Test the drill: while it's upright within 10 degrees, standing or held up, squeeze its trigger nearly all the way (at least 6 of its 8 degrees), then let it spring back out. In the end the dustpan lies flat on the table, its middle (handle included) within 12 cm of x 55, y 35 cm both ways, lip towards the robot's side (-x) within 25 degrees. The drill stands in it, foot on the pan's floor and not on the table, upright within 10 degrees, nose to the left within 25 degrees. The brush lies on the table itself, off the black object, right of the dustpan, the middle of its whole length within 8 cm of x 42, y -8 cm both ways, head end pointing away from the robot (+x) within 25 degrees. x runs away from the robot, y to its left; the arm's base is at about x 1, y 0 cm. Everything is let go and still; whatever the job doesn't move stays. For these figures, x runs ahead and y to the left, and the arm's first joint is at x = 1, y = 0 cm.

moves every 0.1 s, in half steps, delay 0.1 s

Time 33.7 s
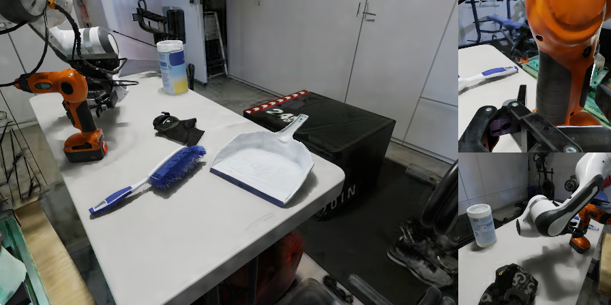C532 R397579422507519402400500493075e386501398

hold
R507500488498494501500
R511500474498488501500
R511500474500490500500
R506496479501492502500
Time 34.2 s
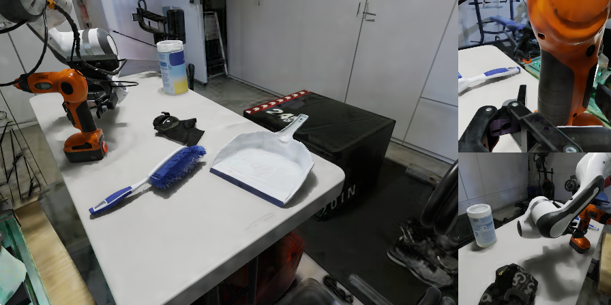C532 R398580420510519402401501490075e386500398

R504492486
R504492493
R503494497
R504496499
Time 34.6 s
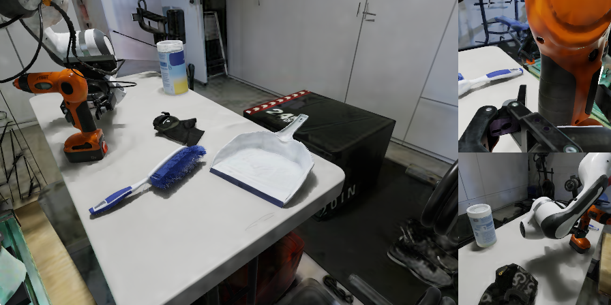C532 R398579419511519402401502489075e385498396

R504498499
hold
hold
R500500500499500502460
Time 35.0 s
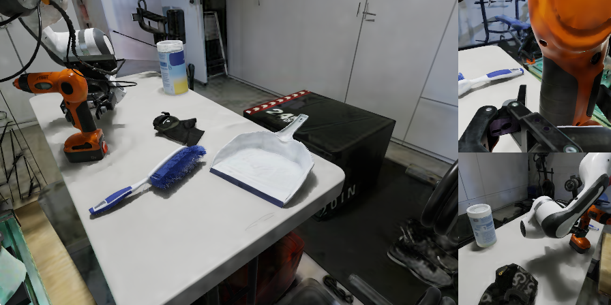C532 R399579419512519403401500488075e385498396

R500500500498500501460
R500500500500500500460
R500500500500500500460
R500500500500502500460
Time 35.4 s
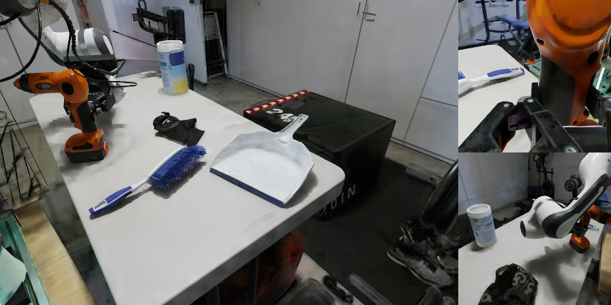C532 R399579419512519403401500487048e385498396

R498500501498502501460
R498500501498502501460
R498500501498502501460
hold
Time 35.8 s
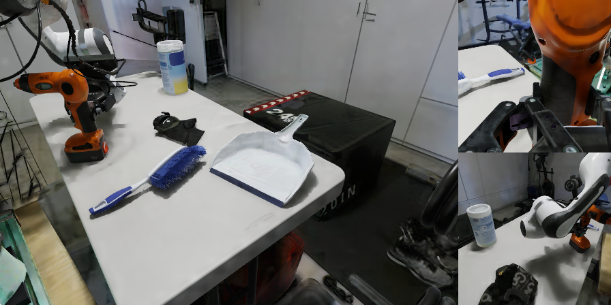C532 R399579419512519403401500488048e385498396

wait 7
R496500501
R496500501
R496500501
R496500501
R496500501
R496500501
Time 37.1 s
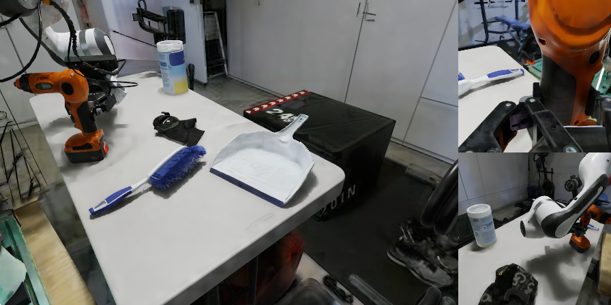C532 R399579419511519402401500488048e386498396

hold
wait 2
R496500501502500499533
R496500501502500499533
R498500501502500499533
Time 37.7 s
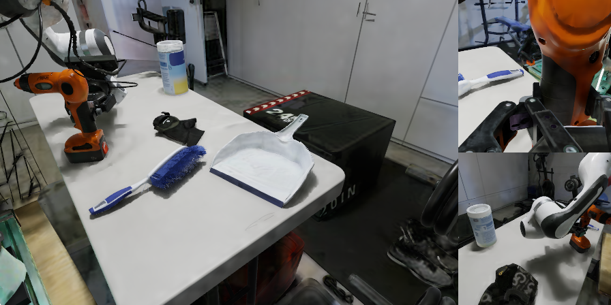C532 R398579419511518402401499489056e385498396

R505500503501498498526
R509500502501498498516
R511500501501498498506
R511500501
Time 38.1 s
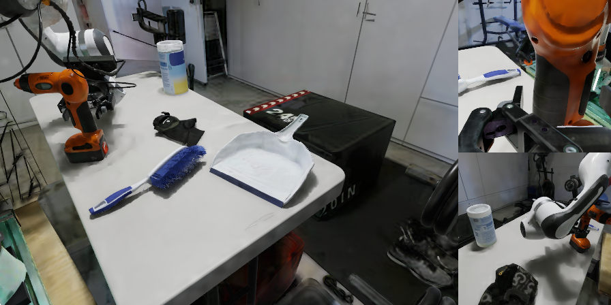C532 R397579419511518402401499489082e385498396

R511500501
R509500502
R507500502
R504500501
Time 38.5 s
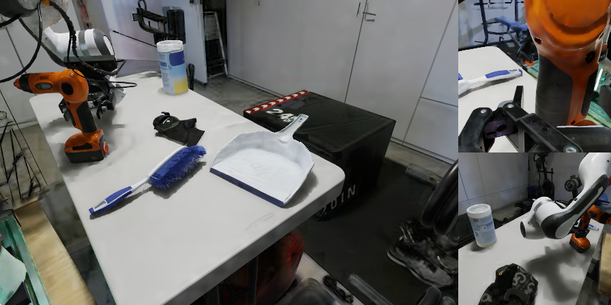C532 R399579419512518402401500488081e385498396

hold
hold
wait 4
R497490520509500502500
R494482542515500502500
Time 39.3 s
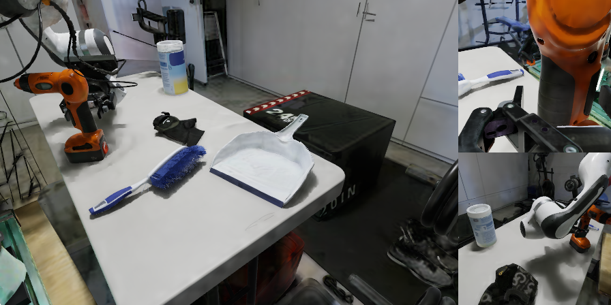C532 R399579419512519402401500488081e385498396

R493462581528500504500
R490444614541500504500
R540448601549504490463
R589458574555506473463
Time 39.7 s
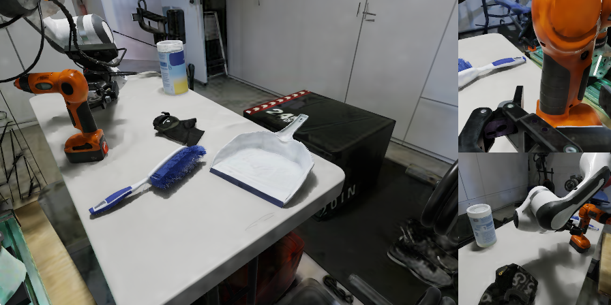C532 R400573432512535407401502488079e385496395

R636478537553512461466
R659494507551518454477
R665504486548522452487
R663510474548524452500
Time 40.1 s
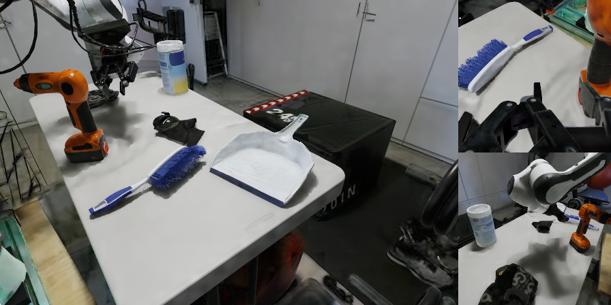C532 R423570439516557420403524498044e388490388

R657512472548524452500
R652512471549526454500
R650516472549528456500
R648518472552530457500
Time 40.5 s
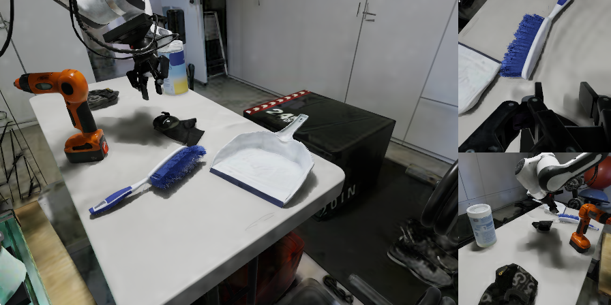C532 R450572438522572435411543518044e392484379

R648524472553532459500
R648526472554532463500
R646534473552534466500
R643540474552534470500
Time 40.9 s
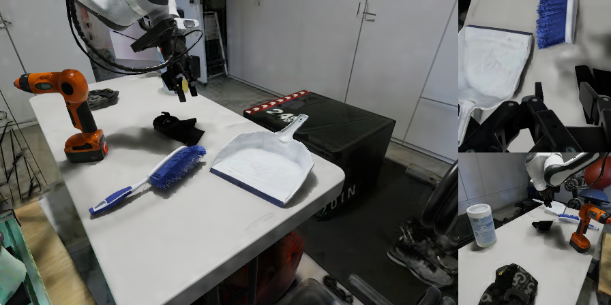C532 R476574436529584453425550544044e396480372

R616556469541528477500
R590570467530522483500
R549574469516516491500
R522572475509510495500
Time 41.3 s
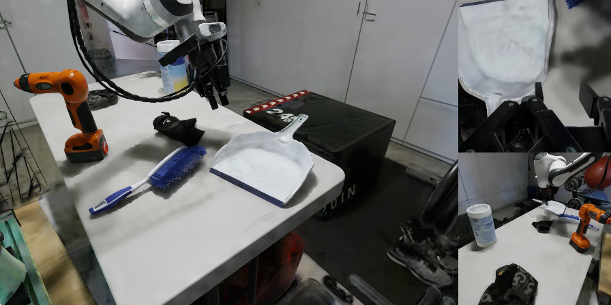C532 R495581432533588466436547560044e400479369

R502554487503506497500
R496536493
R493522496
R493516496
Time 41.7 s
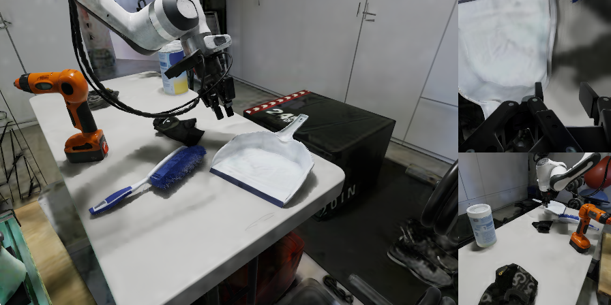C532 R496586431533588467437547562044e402480369

R493514496
R493514496
R495510497
R496506499
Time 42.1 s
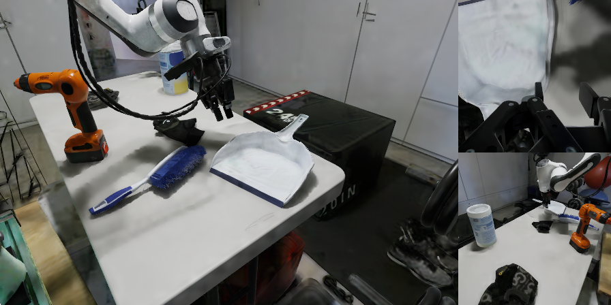C532 R495588430533588467438547563044e402480369

hold
hold
hold
hold
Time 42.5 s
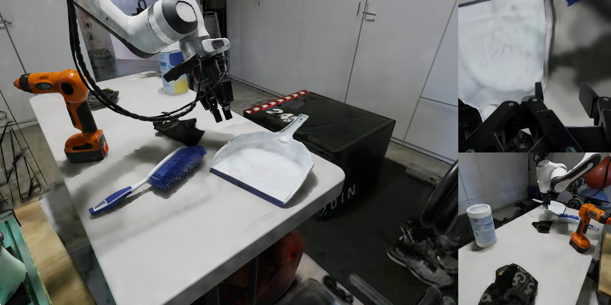C532 R495588430533588467438547563044e402480369

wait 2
R511518488500502500500
R520536477
R528556467500504500500
R532572461
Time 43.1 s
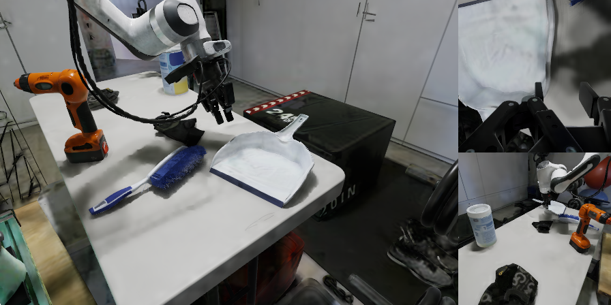C532 R497591428533588466439547563044e403481370

R531576464
R530574468
R524560476
R520548482
